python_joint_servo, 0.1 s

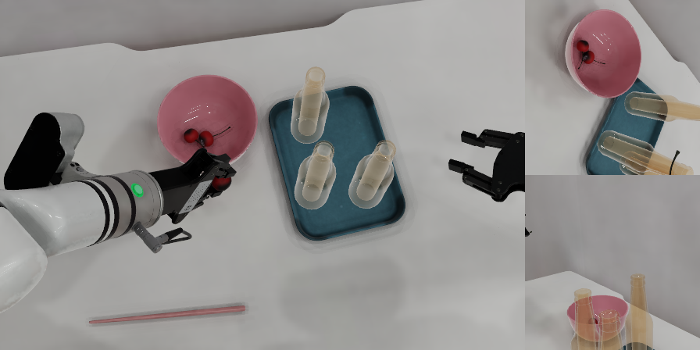R joints 45 77 -56 49 -86 -94 21, 374 -253 194, 58 75 -31, 79 -61 0, 35. L joints -38 -81 -77 -109 -73 74 90, 370 64 275, 29 -54 -79, 47 -64 61, 23. Camera 120 57 1033, 31 -6 -95, -18 -98 0
right.servo_j([0.782, 1.344, -0.970, 0.856, -1.501, -1.641, 0.371])
right.gripper.move(0.035)
left.servo_j([-0.671, -1.418, -1.341, -1.902, -1.271, 1.287, 1.569])
left.gripper.move(0.023)

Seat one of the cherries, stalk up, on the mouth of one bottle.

right.gripper.move(0.034)
left.servo_j([-0.716, -1.438, -1.319, -2.003, -1.172, 1.269, 1.538])
left.gripper.move(0.019)
